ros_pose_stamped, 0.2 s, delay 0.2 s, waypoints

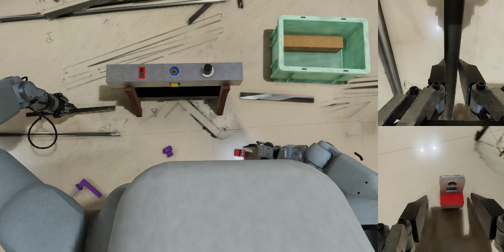R 175 -195 27, 9 71 -70, 99 -13 -1, 53. L 358 473 45, 2 -26 -96, 100 7 0, 14. Camera 101 26 1196, 16 0 -99, -2 -100 0
right_pose: {position: {x: 0.1753, y: -0.1953, z: 0.0266}, orientation: {x: -0.694, y: -0.607, z: -0.289, w: 0.258}}
right_gripper: {position: 0.0531}
left_pose: {position: {x: 0.3581, y: 0.4731, z: 0.0446}, orientation: {x: 0.676, y: 0.725, z: -0.090, w: 0.098}}
left_gripper: {position: 0.0142}

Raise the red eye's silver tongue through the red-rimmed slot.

right_pose: {position: {x: 0.1794, y: -0.1874, z: 0.0166}, orientation: {x: -0.696, y: -0.607, z: -0.283, w: 0.259}}
right_gripper: {position: 0.0517}
left_pose: {position: {x: 0.3581, y: 0.4731, z: 0.0446}, orientation: {x: 0.678, y: 0.724, z: -0.089, w: 0.094}}
left_gripper: {position: 0.0000}
